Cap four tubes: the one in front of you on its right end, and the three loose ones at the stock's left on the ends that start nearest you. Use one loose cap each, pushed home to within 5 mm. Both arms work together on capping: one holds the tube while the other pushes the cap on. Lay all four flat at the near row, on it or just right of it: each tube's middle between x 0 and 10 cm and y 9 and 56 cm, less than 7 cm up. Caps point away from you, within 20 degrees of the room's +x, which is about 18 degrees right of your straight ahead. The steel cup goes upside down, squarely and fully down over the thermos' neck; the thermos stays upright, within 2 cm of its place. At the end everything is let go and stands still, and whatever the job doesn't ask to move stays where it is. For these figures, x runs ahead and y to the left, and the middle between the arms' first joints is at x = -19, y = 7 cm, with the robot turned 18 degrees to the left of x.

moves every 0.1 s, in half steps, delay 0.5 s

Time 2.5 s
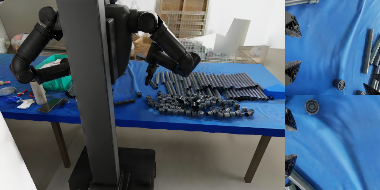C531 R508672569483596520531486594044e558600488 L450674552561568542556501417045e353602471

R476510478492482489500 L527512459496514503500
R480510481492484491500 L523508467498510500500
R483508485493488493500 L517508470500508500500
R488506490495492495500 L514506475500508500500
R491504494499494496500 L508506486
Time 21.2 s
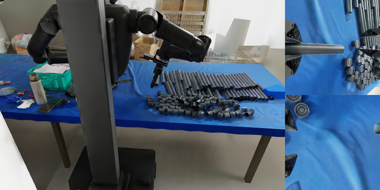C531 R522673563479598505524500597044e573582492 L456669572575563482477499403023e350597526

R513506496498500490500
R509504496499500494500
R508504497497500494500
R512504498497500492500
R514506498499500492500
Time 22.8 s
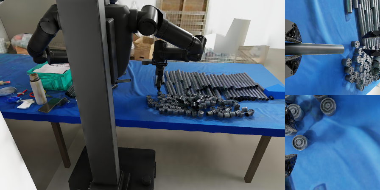C531 R532679562501600500523500597044e570584498 L456668572576563482477499403023e349597526

R500504498500500502466
R502502500500500500469
R502488500500500500469
R502476500500500500469
R492458501503500506490
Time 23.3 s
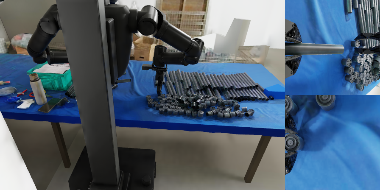C531 R532686561500600499523501597032e569587498 L456668572576563482477499403023e349597526

R485448505504500511490
R474456505506500523490
R462466505510500533490
R462472503510502535490
R462476501509502537490
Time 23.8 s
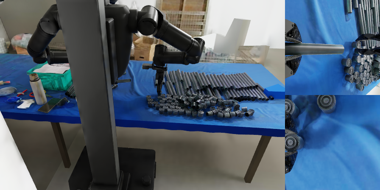C531 R531682561498600500523501597032e570585496 L456668572576563482477499403023e349597526

R462478501509502537490
R466480502509502537490
R464482501509502537490
R467482500509502537490
R463482499507502537490
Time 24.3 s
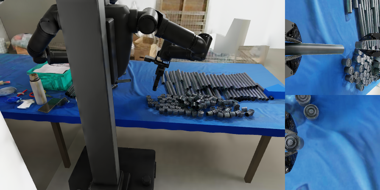C531 R520673561469595507522500598032e575578489 L456668572576563482477499403023e349597526

R465484500506502535490e485526474
R460482501509502537490e479538475
R460480501507502539490
R462484501507502539490
R464486504509502537490
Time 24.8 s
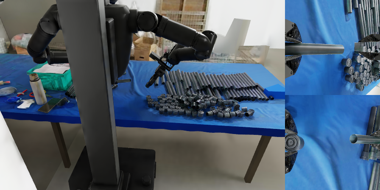C531 R508667562436575515522500598032e576577482 L456668572576563482477499403023e349597526

R480494502504502522490
R480498504504502522490
R475492509507500527490
R479500506504502524490
R485498507504502520490
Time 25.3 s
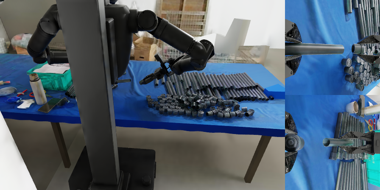C531 R498662562415549520522500597032e570587478 L456668572576563482477499403023e349597526

R487498506503502518490
R485500507503502518490
R487498506505500517490
R487498506503500518490
R489498508503502516490
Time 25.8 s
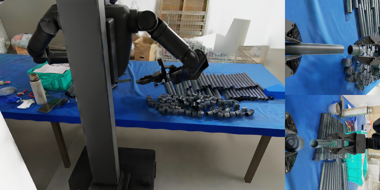C531 R493661563407530522523500597032e561597479 L456668572576563482477499403023e349597526

R493498505501502508490
hold
hold
hold
hold
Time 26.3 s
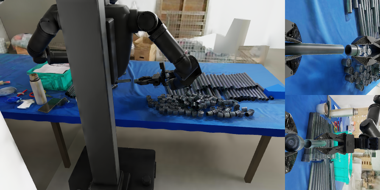C531 R489661564404516522523500597032e554603481 L456668572576563482477499403023e349597526

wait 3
R489496504501496504490
R479492506501492506490
R480492504501494506490
R484498503
R484504501
R484504501
R488504500
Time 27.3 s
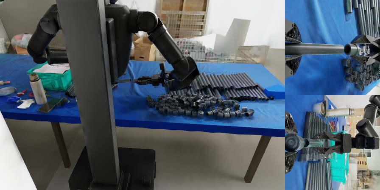C531 R487659565403513520520501598032e552605483 L456668572576563482477499403023e349597526

R488504500
R488504500
R488504502
R490502502
R490502500
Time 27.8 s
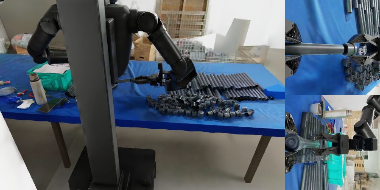C531 R484660566403513520520501598032e550606485 L456668572576563482477499403023e349597526

R492502499
R494502499
R498502498
hold
hold
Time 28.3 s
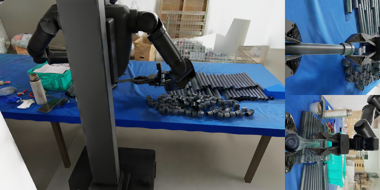C531 R482660566403513520520501598032e549607485 L456668572576563482477499403023e349597526

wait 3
R488502502
R478504504
R474504505
R477504506
R481504506
R482502503
R488502502
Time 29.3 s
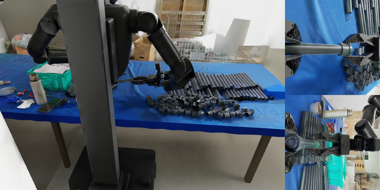C531 R479661567403513519520501598032e548608486 L456668572576563482477499403023e349597526

R488500500 L504498497
R494498499500498500514 L506498497
R501498496500498500514 L506496497
R515494493500500500512 L508496497
R529492493500500500505
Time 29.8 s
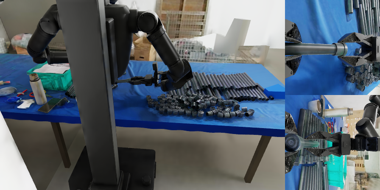C531 R476662568403513520520501598032e547609486 L455669572575564482478499402023e349597526

R551490491500502500500
R568488492
R548496493
R540502507495512495500 L498502498500494500490
R545504514491520494500 L498504498500490502490
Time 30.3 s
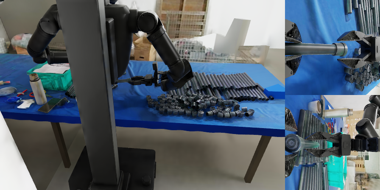C531 R478661567403513519519501598045e548608486 L456668572576563482477499403023e349597526

R549508526488528490500 L491508494499478504490
R541512533484534489500 L491508494499468504490
R536512532484534489500 L488512488497466505490
R536512532486532488500e516480463 L490510488497464505490
R535512534486532488500e512482467 L488510488497462505490
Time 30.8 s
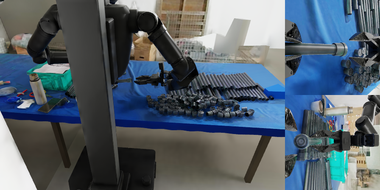C531 R491661568406518529530504595045e554603481 L456669572576564487484499401023e348597523

R535510538486534488500 L489510486497464505490
R535510536484534489500 L490510488499464504490
R535508534484534491500 L492508489499462504490
R535508534486534490500 L494510487496462503490
R533510537486532488500 L494510487496462503490
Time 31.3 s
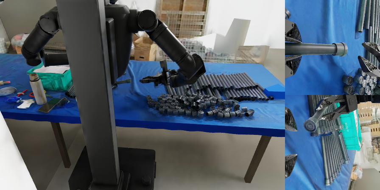C531 R500665577420532551556512582045e560598474 L454672571574567509514497401023e345598514

R533510539486532488500 L492510489497462505490
R534506541486534488500 L494508487497464505490
R532504543486534490500 L494508489496462503490
R532502543488532490500 L492510489496462503490
R535504545488534488500e469534520 L492512487496462503490
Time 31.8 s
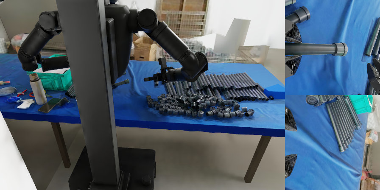C531 R511670588446550568582515554045e561595470 L450675569562571534551498414023e347602500

R533504545488534490500e460540528 L492512489499462504490
R529500546488532492500 L496518489498470502490
R530500541488530492500 L499522492498480500490
R520498533493522493500 L493522497498486502490
R517500527495516495500 L496522499498494502490
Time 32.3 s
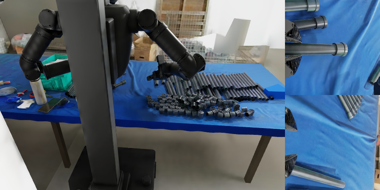C531 R520675596473565571596511527045e558599473 L448678567545574550575499434023e354607488

R518502521495516495500 L498522500
R516502520495514497500 L496522501
R511502516496512499500 L498518500
R513500514495510497500 L498516500
R508498509498506498500 L500510500
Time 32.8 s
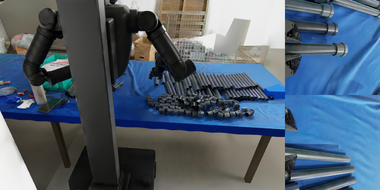C531 R527676604496573568600504502045e549607481 L447683565535575556585500448023e362611480

R508498511500506498500 L500510502
R512502510498510498500 L500512502
R510502510496510499500 L498514500
R507500507498506498500 L498508500
R505498505 L498504502
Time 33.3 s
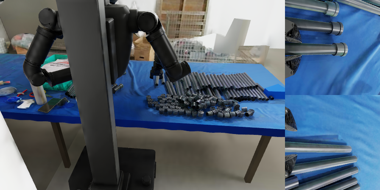C531 R529677607503575566600502493045e545610486 L447686565535575556585500448023e363611480

hold
hold
hold
R504518497500500500491 L500502502500498500514
R505538493500500500491 L500502500500498500509
